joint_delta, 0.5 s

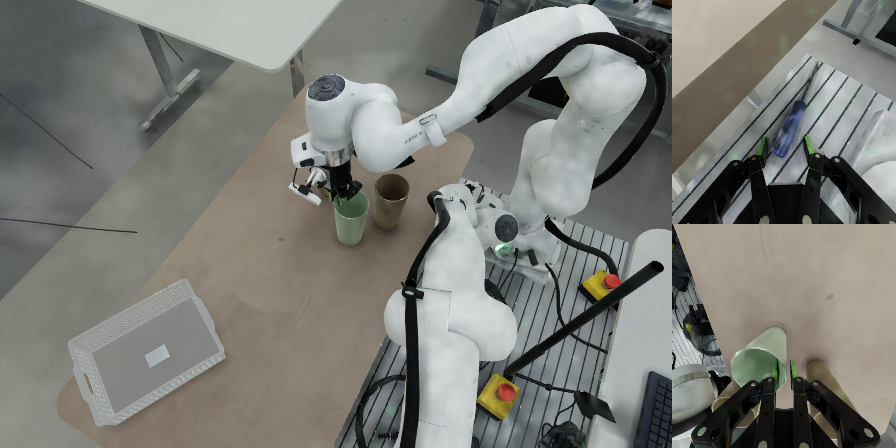R joints 27 -1 6 -118 2 113 -51, 437 -119 153, -7 1 -100, 99 -10 -7, 17. L joints -69 59 -13 -78 73 155 -86, 170 -389 -138, 38 -44 -81, -76 -66 0, 59. Camera 155 420 1056, 24 -45 -86, -88 -47 0

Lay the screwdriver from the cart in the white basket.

R500492500522500469499483 L498501501501498499499441
